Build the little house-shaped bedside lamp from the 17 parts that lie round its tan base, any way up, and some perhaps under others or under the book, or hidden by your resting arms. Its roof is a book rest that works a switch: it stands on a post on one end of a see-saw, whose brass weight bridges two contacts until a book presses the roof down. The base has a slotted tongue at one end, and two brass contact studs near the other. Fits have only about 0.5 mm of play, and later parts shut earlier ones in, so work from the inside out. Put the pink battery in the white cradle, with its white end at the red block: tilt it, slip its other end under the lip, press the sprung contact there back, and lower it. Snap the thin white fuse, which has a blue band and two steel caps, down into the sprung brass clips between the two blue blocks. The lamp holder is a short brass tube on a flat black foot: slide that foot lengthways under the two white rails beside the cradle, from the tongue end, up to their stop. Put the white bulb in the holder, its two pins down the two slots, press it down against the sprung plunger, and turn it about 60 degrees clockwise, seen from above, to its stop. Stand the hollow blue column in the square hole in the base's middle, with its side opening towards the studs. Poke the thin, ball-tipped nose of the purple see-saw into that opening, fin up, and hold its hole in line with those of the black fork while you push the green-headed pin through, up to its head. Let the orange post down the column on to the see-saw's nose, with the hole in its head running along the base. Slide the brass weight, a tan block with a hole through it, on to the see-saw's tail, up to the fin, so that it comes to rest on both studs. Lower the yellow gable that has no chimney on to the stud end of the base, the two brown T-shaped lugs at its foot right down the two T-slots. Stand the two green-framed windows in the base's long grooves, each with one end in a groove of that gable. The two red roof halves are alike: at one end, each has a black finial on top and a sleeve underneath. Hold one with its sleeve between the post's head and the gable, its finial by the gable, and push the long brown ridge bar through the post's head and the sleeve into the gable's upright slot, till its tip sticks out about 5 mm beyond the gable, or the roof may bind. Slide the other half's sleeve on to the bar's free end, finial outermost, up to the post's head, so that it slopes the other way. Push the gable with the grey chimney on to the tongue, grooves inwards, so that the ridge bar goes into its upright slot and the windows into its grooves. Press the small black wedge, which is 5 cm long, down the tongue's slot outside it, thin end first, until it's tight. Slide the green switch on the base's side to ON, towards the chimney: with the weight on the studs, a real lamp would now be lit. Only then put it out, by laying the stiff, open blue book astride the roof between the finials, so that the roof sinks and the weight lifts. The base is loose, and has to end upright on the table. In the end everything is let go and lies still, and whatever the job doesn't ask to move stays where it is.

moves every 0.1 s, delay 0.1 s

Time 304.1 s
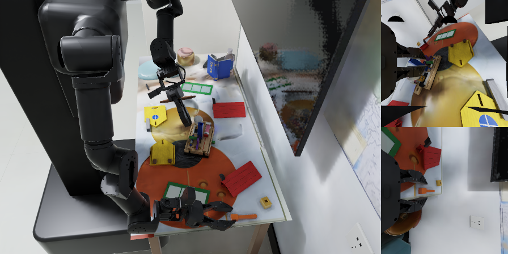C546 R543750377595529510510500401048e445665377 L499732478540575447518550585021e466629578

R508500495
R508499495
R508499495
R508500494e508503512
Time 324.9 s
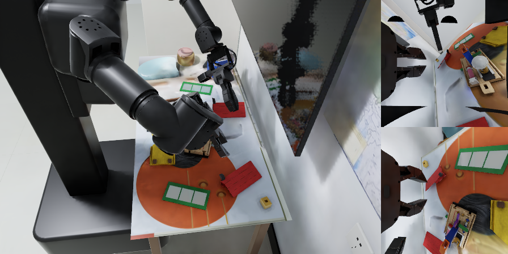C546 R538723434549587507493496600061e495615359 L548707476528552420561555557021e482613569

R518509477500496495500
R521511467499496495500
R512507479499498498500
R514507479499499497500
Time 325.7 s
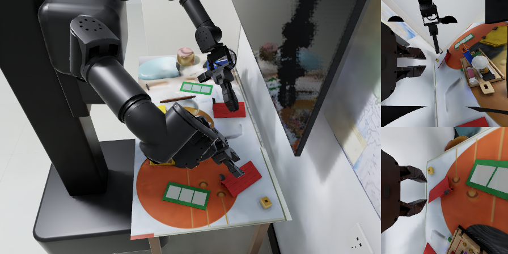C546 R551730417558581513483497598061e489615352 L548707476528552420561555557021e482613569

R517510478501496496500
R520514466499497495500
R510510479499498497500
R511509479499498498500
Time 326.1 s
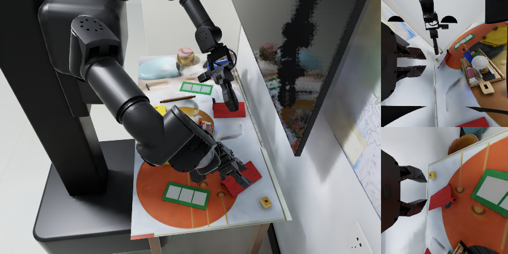C546 R558734408562577516477498597061e487616351 L548707476528552420561555557021e482613569

R516511477500497496500
R519513471499497495500
R510511482499498498500
R508510486499499498500
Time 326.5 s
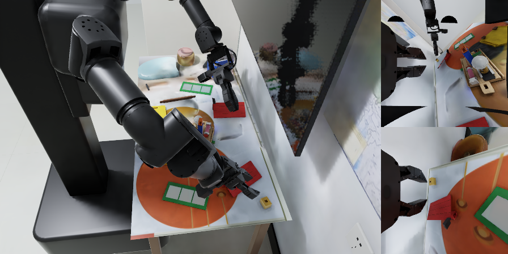C546 R564738400564574519473498596061e487618352 L548707476528552420561555557021e482613569

R509509489501498498500
R507510487500498498500
R506508489
R504507493500499499500
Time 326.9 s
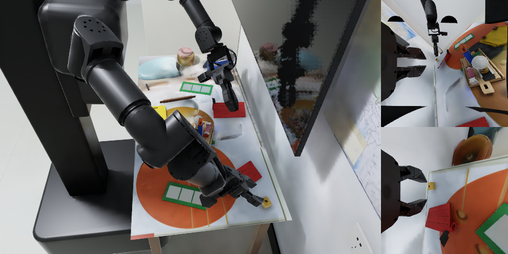C546 R567741395566572521471499596061e487620353 L548707476528552420561555557021e482613569

R504505494
R504505494500499499500
R504504496
R504504496
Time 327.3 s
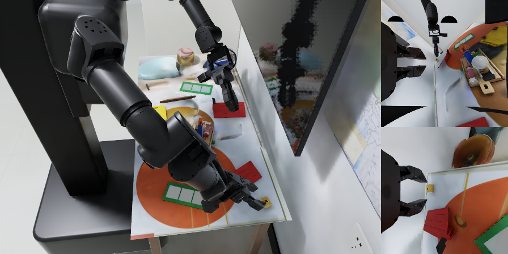C546 R569743393566572522469499595061e487622354 L548707476528552420561555557021e482613569

R504503496500499499500
R503502497e497505500
R501501499
hold
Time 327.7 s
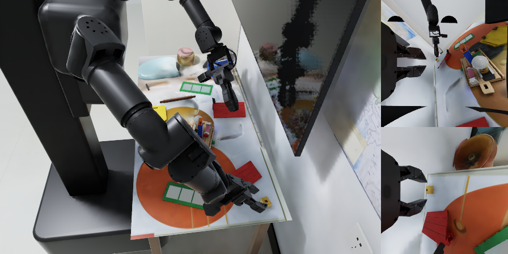C546 R570744392567571523468499595061e487624355 L548707476528552420561555557021e482613569

hold
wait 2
R507504499499498500500
R513508499499495499500
R515510502499496499500
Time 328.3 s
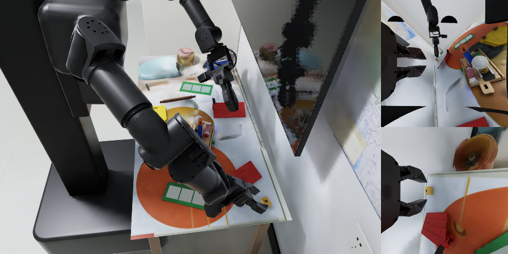C546 R572745391566571524466500594061e487625356 L548707476528552420561555557021e482613569

R511511503
R508509505
R506507504
R506506503
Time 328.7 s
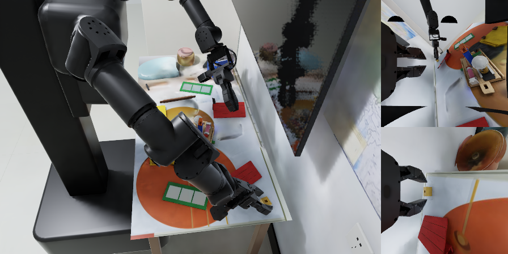C546 R576749392566571525464501593061e490629361 L548707476528552420561555557021e482613569

R505505503
R503503502
R502503502
R503503502
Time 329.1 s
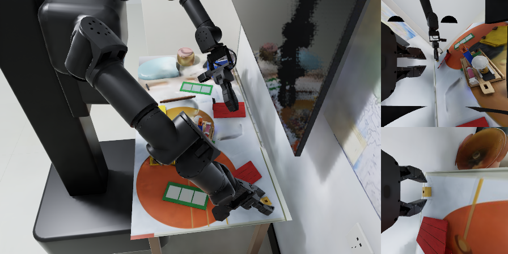C546 R578751393566571525464501593061e490631364 L548707476528552420561555557021e482613569

R503504503
R503504503
R502503503
R501501502
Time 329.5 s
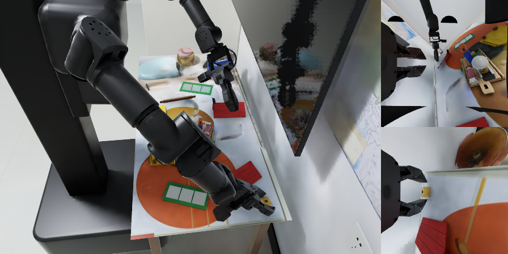C546 R579752393566571525464501593061e490633365 L548707476528552420561555557021e482613569

R500500501501500500460
R500500501501500500460
R501500501500501500460
R501499501500501500465
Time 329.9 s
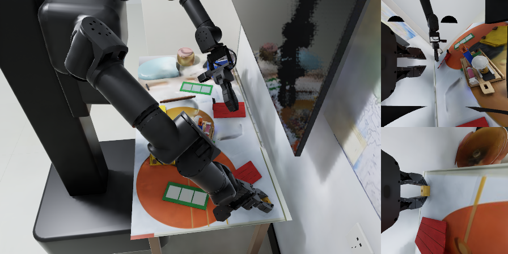C546 R578752393566571525464501593036e490633366 L548707476528552420561555557021e482613569

R501499502500500500465
R501499501500500500465
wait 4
R501495501 L491510498499497503500
R501491501 L481520496497494505500
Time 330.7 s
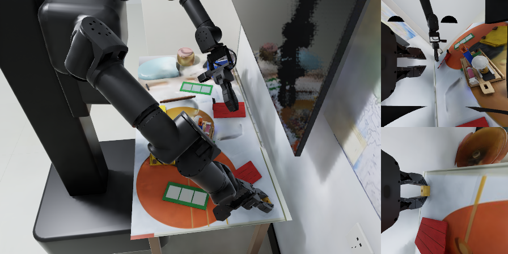C546 R578752393566571524465501593036e491632365 L548707476529552420560555558021e482614569

R502486500 L477530496496494506500
R502482499 L480534497497495505500
R502484500 L486529498498496504500
R503483500 L488529497499497503500
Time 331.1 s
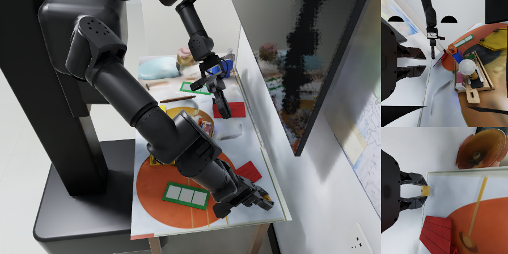C546 R578747393566571524465501594036e491628362 L541718475532551420552562559021e480621569

R502481501 L490533498499497503500
R503482500 L490530498499498503500
R494485507504506503490 L494516500
R485487513508511508490 L499504500
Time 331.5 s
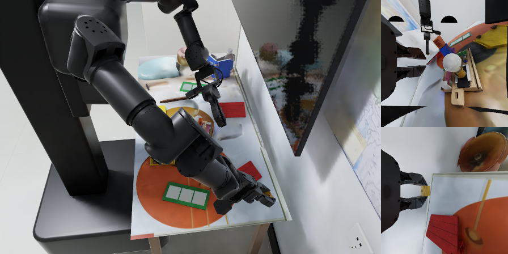C546 R578741393566572523467500594036e490623358 L537729474533551420547564560021e479628566

R482489518510513509490
R485490518509514508490
R482493519509513509490
R482494519509513509490
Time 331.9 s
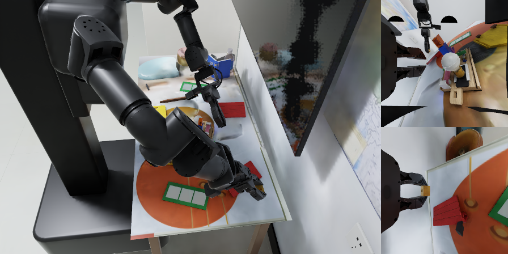C546 R569739399559578520487485598036e488619353 L537729475533551420547564560021e479628566

R483494517509514508490
R482496518509513509490
R481497517509513509490
R481497517509514509490e491505495
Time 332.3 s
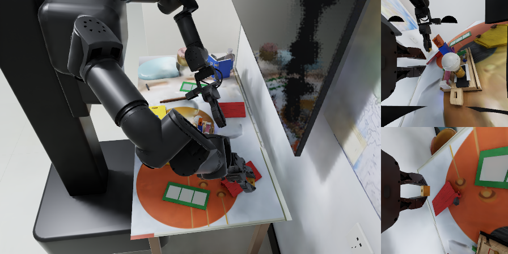C546 R561737406552583519509473596036e486619351 L537729474533551420547564560021e479628566

R481498517509514509490e491506495
R481498517509514509490
R481498517509514509490
R480498517509514509490
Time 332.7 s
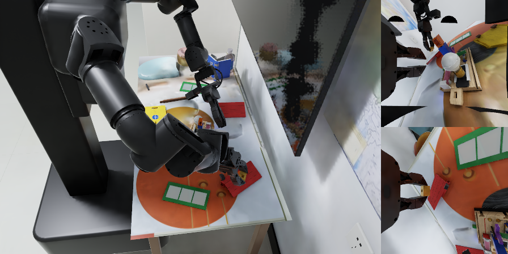C546 R552737413543588519536464586036e483620350 L537729474533551420547564560021e479628566

R480499517508514509490
R480499517508514509490
R480499517509513509490
R480499517509513509490
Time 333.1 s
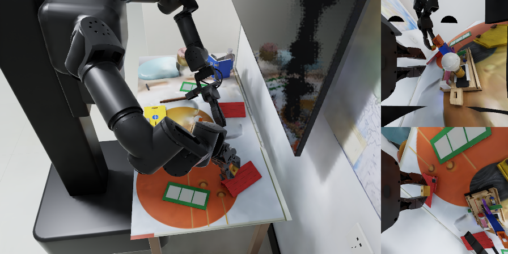C546 R543737420534591522558461572036e482622349 L537729474533551420547565560021e479628566

R481500516509514509490
R481500517509514509490
R480500517509514509490
R480499518509514509490
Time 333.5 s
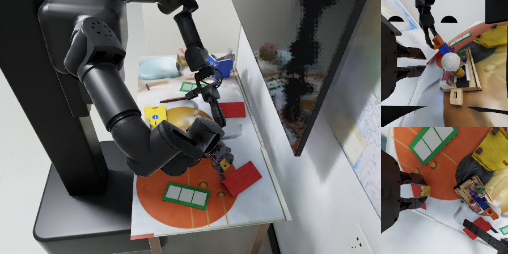C546 R536737425528592527574462555036e480624349 L537729474533551420547565560021e479628566

R480500517508514510490
R481500517508513510490
R481500519509513509490e491511500
R480500518509514509490e489512499
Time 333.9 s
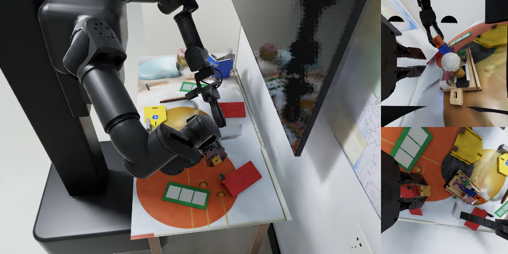C546 R528737432520592533588468534036e479626349 L537729474533551420547565560021e479628566

R478501518509514509490
R479501518509514509490
R480502518509514510490
R480502517508513510490
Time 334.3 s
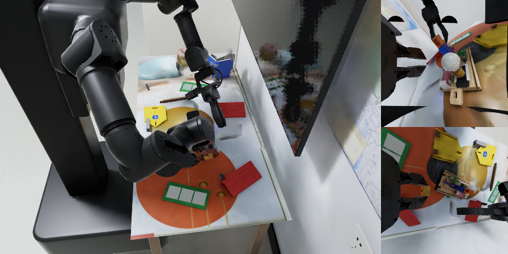C546 R520737439515590541597478511036e475630349 L537729474533551420547565560021e479628566

R481502516508512509490
R484502514507511507490
R487503512505509506490
R489503510504507505490
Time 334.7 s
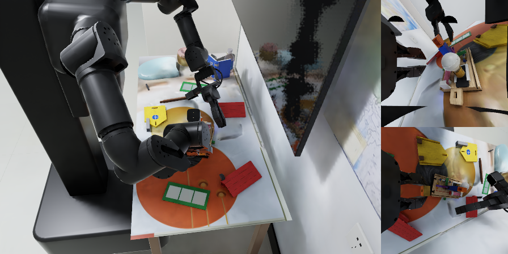C546 R513738444512587547599490492036e473633349 L537729474533551420547565560021e479628566

R492503508504505503490
R494503505503504502490
R495503505502504503490
R495503506502504503490
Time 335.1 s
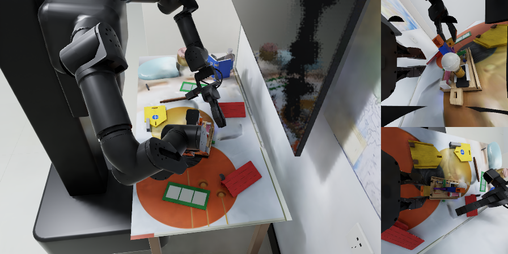C546 R509740447511586550599496485036e471635349 L537729474533551420547565560021e479628566

R496503505502503502490
R495503505503503502490
R497501504502503501490
R498501502
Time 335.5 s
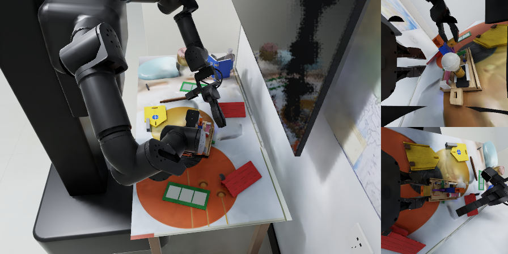C546 R508741448511585552598499480036e470636350 L537729474533551420547565560021e479628566

R499500502
hold
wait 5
R500501502500499501490
R501502504
